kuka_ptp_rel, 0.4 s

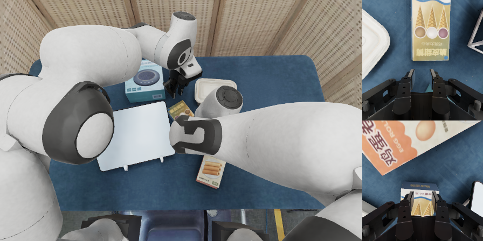R joints 6 7 19 -151 26 167 90, 418 -57 71, 10 20 -98, -71 70 7, 34. L joints -6 38 -18 -95 11 117 68, 575 27 73, -24 7 -97, -61 76 21, 28. Camera 137 -19 826, 38 2 -92, 6 -100 0

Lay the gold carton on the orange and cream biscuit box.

R: PTP_REL {A1 0.44, A2 0.77, A3 -1.08, A4 0.50, A5 -10.29, A6 -2.22, A7 12.92}
L: PTP_REL {A1 0.29, A2 0.04, A3 -0.30, A4 -0.01, A5 0.30, A6 0.01, A7 -0.15}
L: GRIP(27.7)
